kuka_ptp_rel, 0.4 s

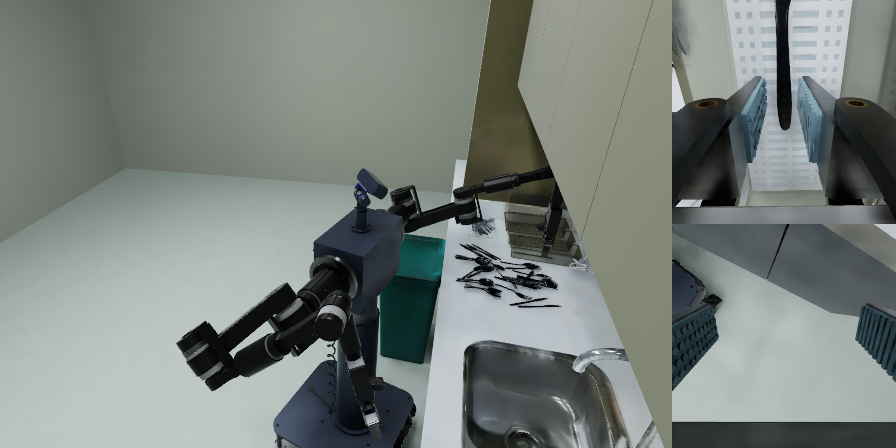R joints 42 -16 -121 98 116 -24, 344 -493 63, 27 2 -96, 63 -76 16, 84. L joints -21 54 -18 97 -109 8, 588 622 35, 1 1 -100, -19 98 0, 21. Torso joints 97. Base. Head 47 35. Camera 634 -1166 1005, -44 76 -47, 86 50 0

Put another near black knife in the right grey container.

L: PTP_REL {A1 -2.29, A2 -1.39, A3 -2.94, A4 0.36, A5 -2.17, A6 -1.42}
L: GRIP(22.6)
SET_base({forward 0.1, left -0.1, turn_left -0.07})
